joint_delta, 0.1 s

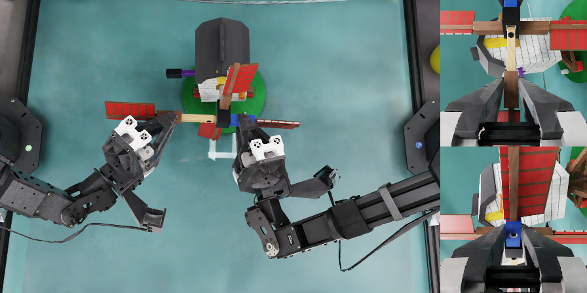R joints 25 30 13 -78 92 -127, 14 -36 164, 96 26 -11, -15 16 -97, 15. L joints -29 1 43 91 70 -44, 9 82 183, 70 -67 -23, -17 16 -97, 16. Camera -165 -11 786, 22 2 -98, 1 -100 -2

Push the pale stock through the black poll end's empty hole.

R500500500500500499485 L505505494505495500484
